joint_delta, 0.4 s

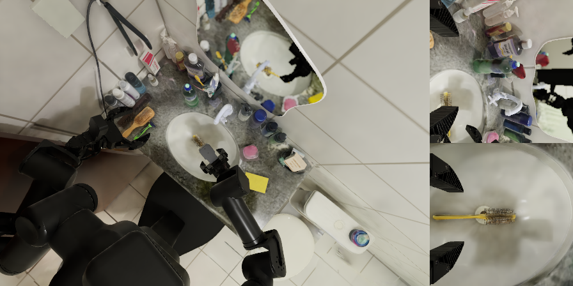R joints -37 -19 72 -101 -15 67 24, 330 72 -20, 7 40 -91, 99 -17 0, 80. L joints 58 9 48 -160 30 46 -28, 264 338 226, 79 -19 -59, -24 -97 1, 105. Camera 317 25 1070, 7 7 -100, 65 -76 -1

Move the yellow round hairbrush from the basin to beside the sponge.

R500504509522505478503499
